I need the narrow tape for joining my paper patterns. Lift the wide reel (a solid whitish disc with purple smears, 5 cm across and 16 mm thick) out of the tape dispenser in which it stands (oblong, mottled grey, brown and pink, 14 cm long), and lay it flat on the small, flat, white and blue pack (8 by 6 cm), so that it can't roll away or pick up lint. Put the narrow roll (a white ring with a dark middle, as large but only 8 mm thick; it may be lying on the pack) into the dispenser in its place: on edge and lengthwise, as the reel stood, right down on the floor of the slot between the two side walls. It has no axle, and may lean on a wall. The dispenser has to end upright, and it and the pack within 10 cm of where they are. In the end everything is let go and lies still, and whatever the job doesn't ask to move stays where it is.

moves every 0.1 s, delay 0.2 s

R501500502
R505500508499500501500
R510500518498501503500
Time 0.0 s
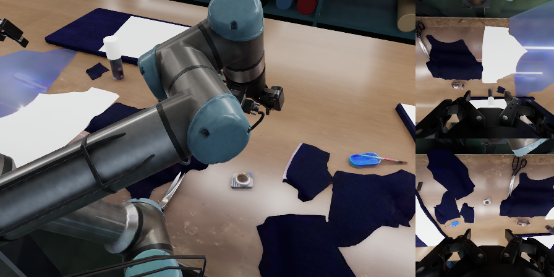C544 R521610386520587545410499543087 L352610463521588544409500542087

R517501531497501504500
R522504548496502506500
R525509567495502507500
R525517587494503507500
R520528608493503507500
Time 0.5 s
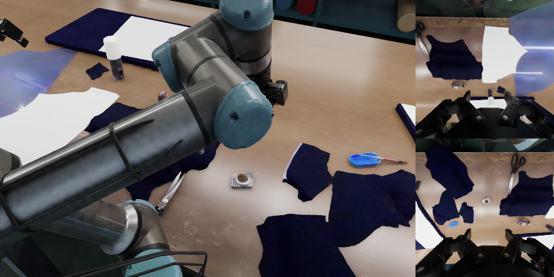C544 R525611394517589542411496544087 L352610463521588544409500542087

R511541629492504507500
R505536606494503505500
R491548619493503504500
R475561631493504503500
R475552606495503502500
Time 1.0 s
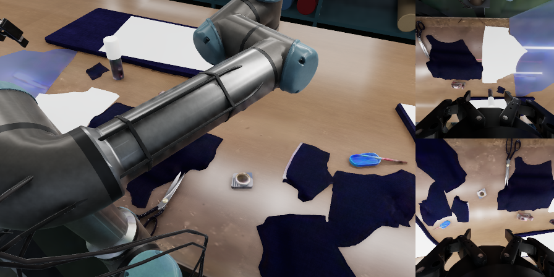C544 R530621429511593534413493548087 L352610463521588544409500542087

R458567621495504501500
R465552590496503500500
R446568605496503499500
R456553579497502499500
R435571594497503499500
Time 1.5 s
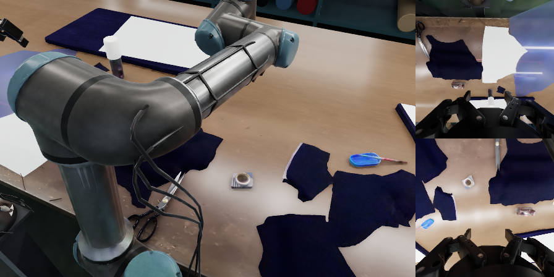C544 R520639462511595529414494551087 L352610463521588544409500542087

R447555570498502499500
R426573582498503498500
R441557561
R421573570499503498500
R406584571499503497500
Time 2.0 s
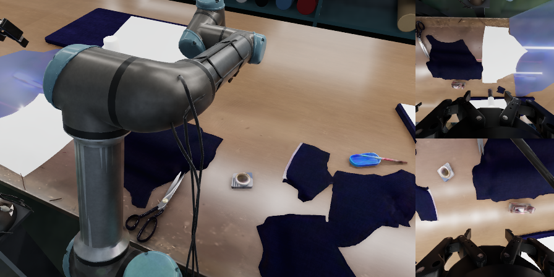C544 R502658485513596526416497554087 L352610463521588544409500542087

R422570557
R413576554500502498500
R415573546500502498500
R419569538
R434556529
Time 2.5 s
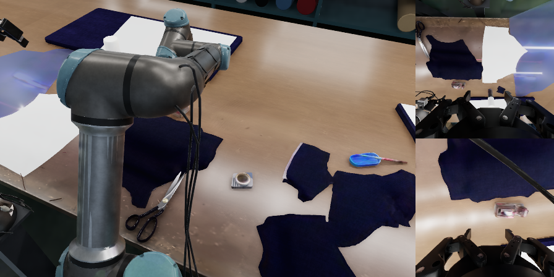C544 R477680503516595525417499556087 L352610463521588544409500542087

R454539519
R473523511
R486512506
R493506503
R497503502
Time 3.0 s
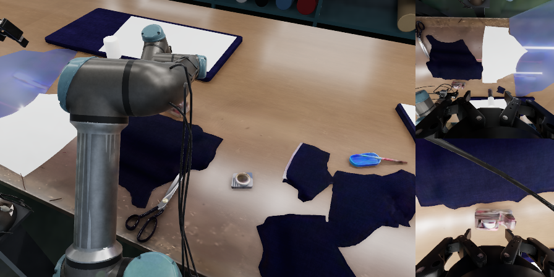C544 R463691509517595525417500556087 L352610463521588544409500542087

R499502501
hold
hold
hold
hold
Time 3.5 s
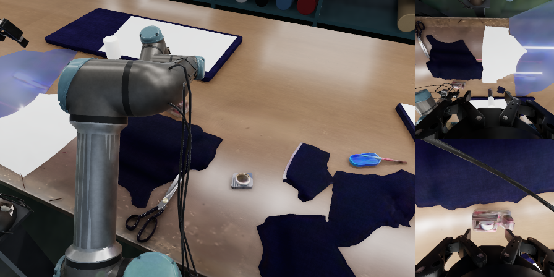C544 R463692509517595525417500556087 L352610463521588544409500542087

hold
R501504500500500499467
R501508501500501499467
R502512501500501499467
R501516501
R501518501500501500476
R500519500500501500492
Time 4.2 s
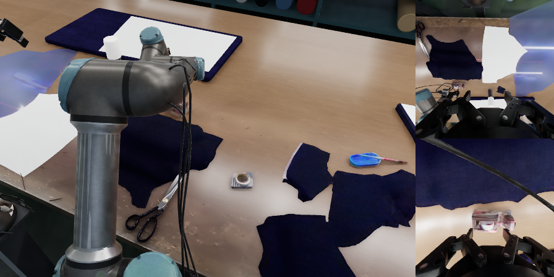C544 R463694510518595525418500557058 L352610463521588544409500542087

R500520500
R501521501
R501519501
R501517501
R501513500
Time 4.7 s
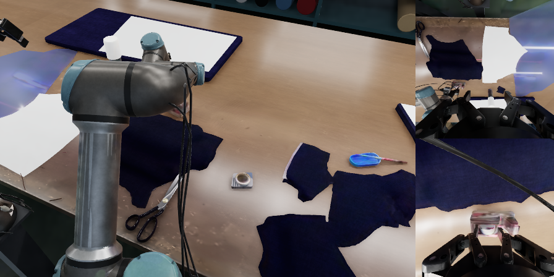C544 R464699510518595525418500557054 L352610463521588544409500542087

R501510500
R501507499
R501504499
R501503499
R500502499
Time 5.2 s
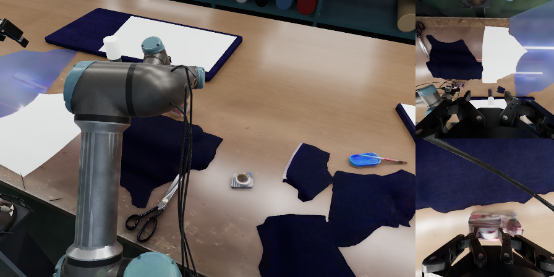C544 R464702510518595525418500557054 L352610463521588544409500542087

R500502499500500500460
R500502499500500500460
R500501499500500500460
hold
R500500500500500500460
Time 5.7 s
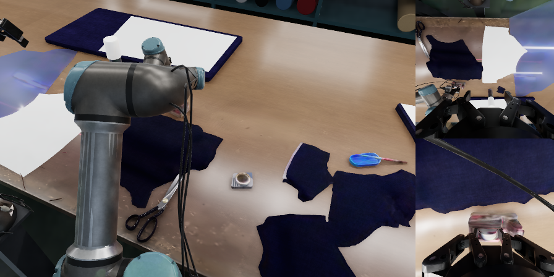C544 R464702510518595525418500558048 L352610463521588544409500542087

R500499500500500500460
R500495500500500500460
R500491499
R499486499
R499482498
R498478499
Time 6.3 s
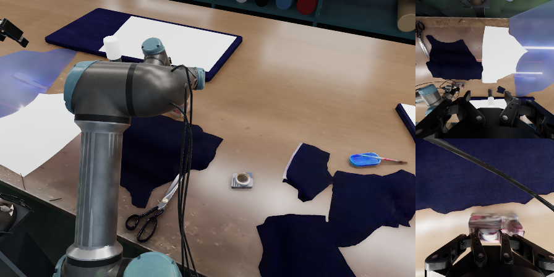C544 R464702510518595525418500558048 L352610463521588544409500542087

R498476499
R498475499
R498474499
R498474499
R498474499
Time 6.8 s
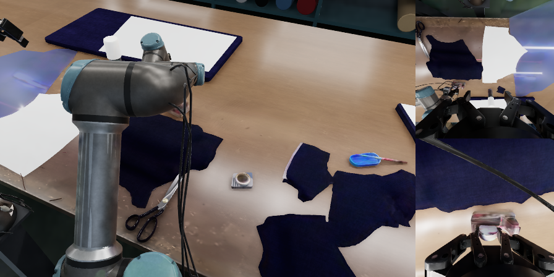C544 R463697509518595525418500558048 L352610463521588544409500542087

R497474499
R497474499
R498479500
R498485500
R499490501
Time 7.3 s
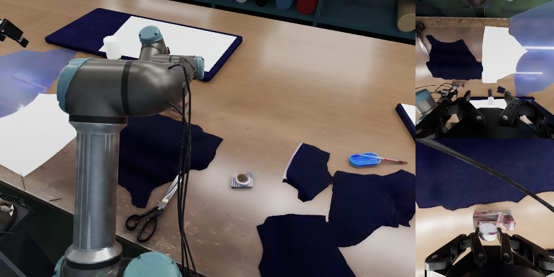C544 R463690508518595525418500558048 L352610463521588544409500542087

R499493501
R499494501
R499495501
R499496501
R499497501
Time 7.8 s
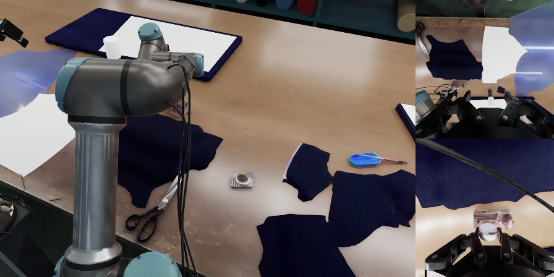C544 R463688508518595525418500558048 L352610463521588544409500542087

hold
hold
hold
hold
hold
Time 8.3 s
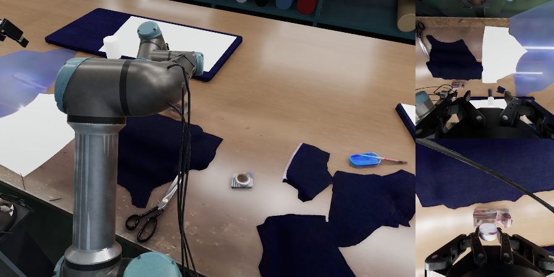C544 R463687509518595525418500558048 L352610463521588544409500542087

R506501497498500500490
R523502491495500498490
R548504480490500497490
R579504465483500495490
R607503448477500494490
R591502454480500495490
R606500438475499496490
R619496421470498497490
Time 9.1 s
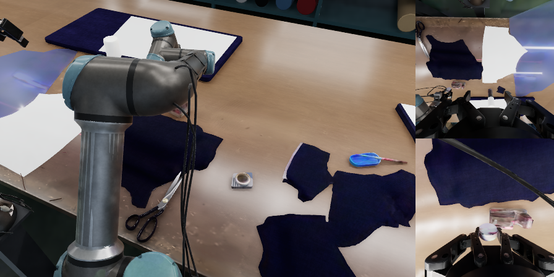C544 R482688500522597511419512557048 L352610463521588544409500542087

R597496433475498498490
R610491413470497501490
R580492433478498501490
R594487411472497504490
R602480390467497508490
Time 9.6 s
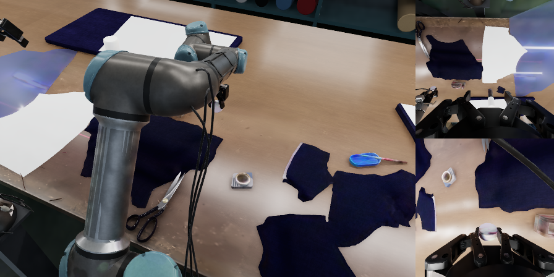C544 R513687479524596485418529549048 L352610463521588544409500542087

R583482407473497507490
R588475389469497512490
R562480417478498510490
R566474401475497513490
R566468389473497517490
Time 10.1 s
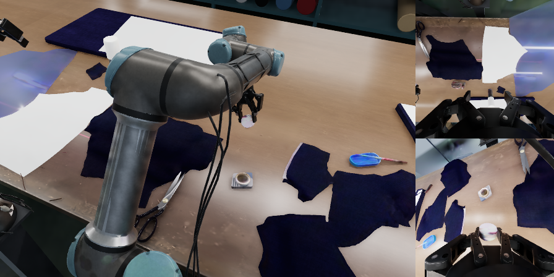C544 R541682447517588456414535536048 L352610463521588544409500542087

R552473409478497515490
R551468401477497518490
R545466401478497520490
R541464402479498520490
R534466412482498519490
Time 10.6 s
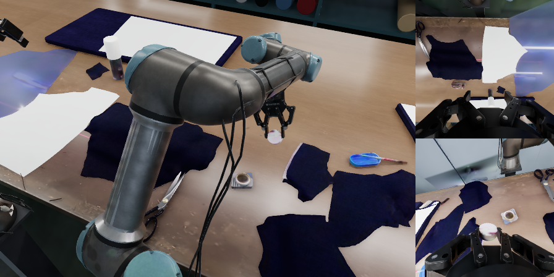C544 R556674421506578438408529527048 L352610463521588544409500542087

R525473432486499515490
R516481455491499511490
R509489473495500507490
R505494486497500504490
R503497493
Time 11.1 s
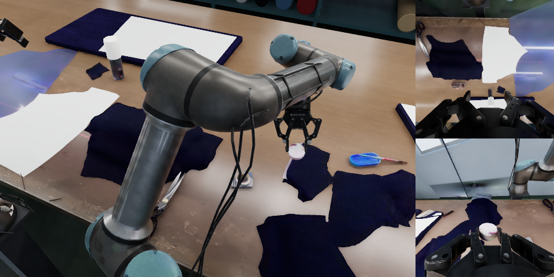C544 R564666399495567426404517522048 L352610463521588544409500542087

R501499497
hold
hold
hold
hold
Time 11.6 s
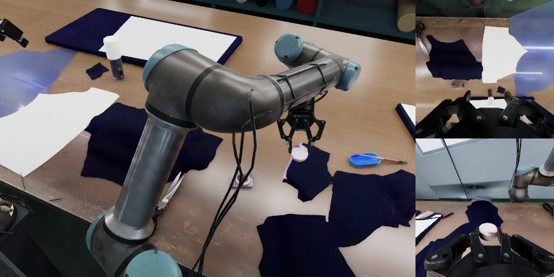C544 R564665398494566425404515521048 L352610463521588544409500542087

L504500501
L516500504497499497500
L534501508494498494500
L558501513490497490500
L584504517486496486500
L609507519481494483500
L633513519476493481500
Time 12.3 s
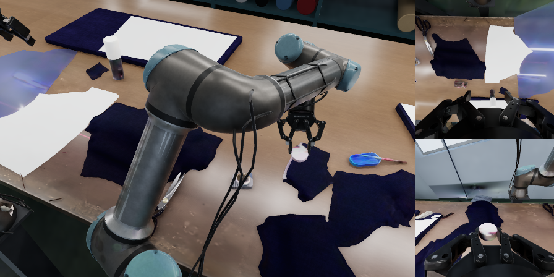C544 R564665398494566425404515521048 L362611465525589539409508540087

L609511514480494484500
L624518511476493484500
L639525507472492484500
L614522504477493487500
L634532500471492487500
